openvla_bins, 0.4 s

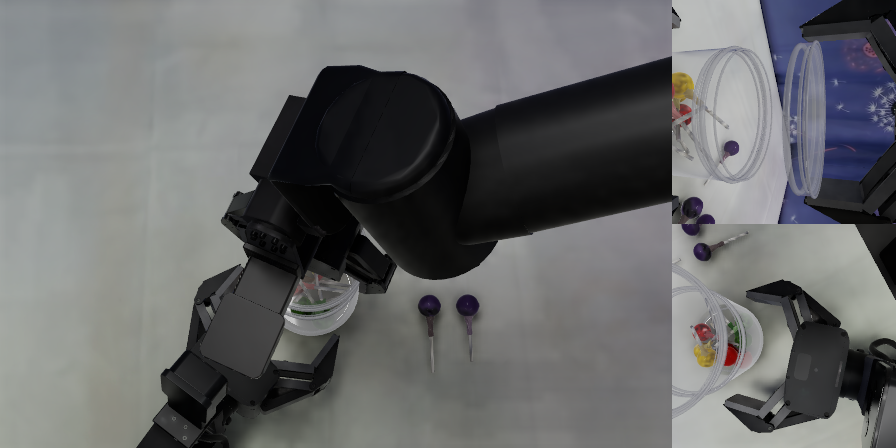R -23 30 744, 0 29 96, -92 -39 12, 104. L -38 68 816, 58 -72 39, 81 56 -17, 107. Camera 862, 0 -29 -96

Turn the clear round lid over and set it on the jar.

128 128 128 128 128 128 204 137 117 134 128 128 128 255
